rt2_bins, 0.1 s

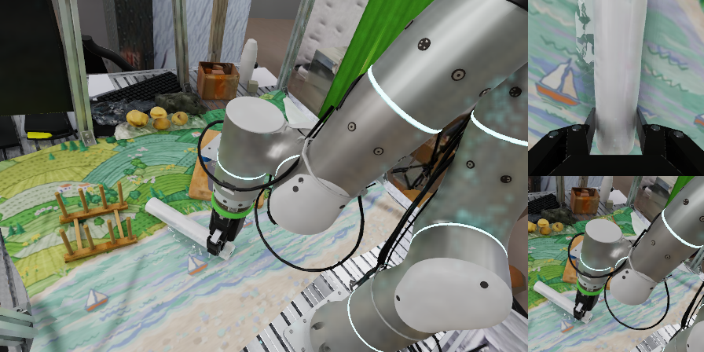R 349 134 29, 0 0 -100, 50 -87 0, 44. Camera 33 411 730, 48 -53 -70, -55 -80 23

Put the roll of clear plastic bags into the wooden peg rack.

0 128 128 128 128 128 128 244
